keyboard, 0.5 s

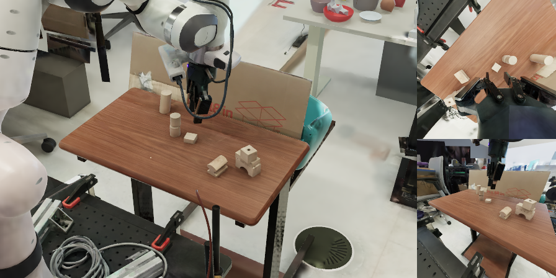R -36 780 1166, -14 99 0, -28 -4 96, 48. Camera 876, 0 59 80, 100 0 0

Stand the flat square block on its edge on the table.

> a1 f19 w1 k1 e13 j15 z17
